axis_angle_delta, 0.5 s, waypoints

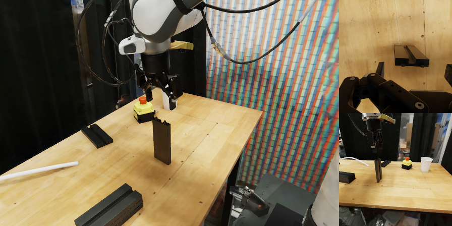R 486 2 204, -2 -11 -99, -100 -2 3, 88. Camera 66 455 508, 57 -67 -47, -76 -65 0

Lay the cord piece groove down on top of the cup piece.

position: -0.5 3.7 -3.7; rotation: -1.00 -0.05 -0.01 34.1
